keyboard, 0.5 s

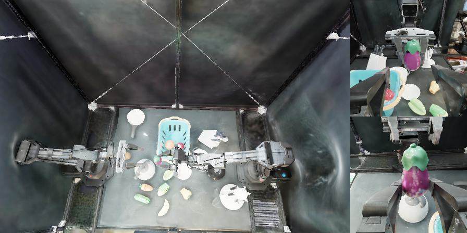R -80 976 215, -98 19 3, 2 -1 100, 36. L -162 946 227, 100 0 -2, -2 -4 -100, 63. Camera 1241, 0 91 42, 100 0 0

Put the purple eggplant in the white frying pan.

R> x36 L> d40 f2 s3 i2 j1
